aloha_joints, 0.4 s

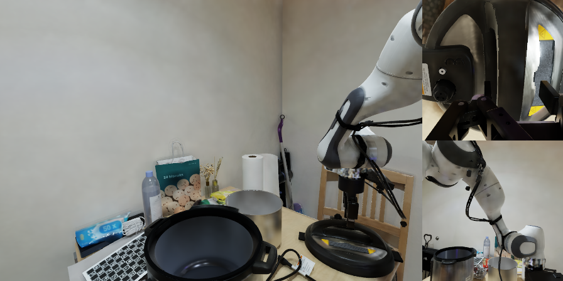R joints -7 28 -25 -122 22 146 -75, 476 -309 113, -1 0 -100, -47 88 0, 60. Camera 201 468 535, 81 -57 -16, -58 -81 -5
[-0.125, 0.493, -0.433, -2.136, 0.384, 2.555, -1.316, 0.68]

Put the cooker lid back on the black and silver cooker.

[-0.171, 0.566, -0.381, -2.104, 0.423, 2.598, -1.344, 0.68]
